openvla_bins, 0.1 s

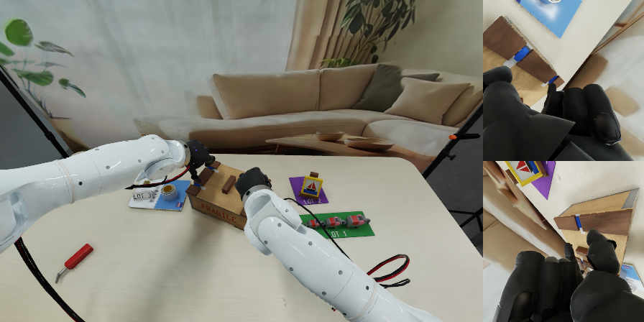R 40 97 681, -1 49 87, 7 87 -49, 39, tips -12 -129 194, -10 -175 193, -20 -127 109, -5 -129 101, 11 -125 93. L -152 33 771, 5 71 70, 23 -69 69, 63, tips -44 96 193, -39 170 192, -33 122 110, -15 126 104, -3 128 97. Camera 704, -1 -72 -70

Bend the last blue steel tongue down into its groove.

128 128 128 128 128 128 112 128 128 128 128 128 128 128 128 128 128 128 128 128 128 128 129 127 131 123 125 126 177 128 128 128 128 128 128 128 128 128 128 128 128 128 128 128
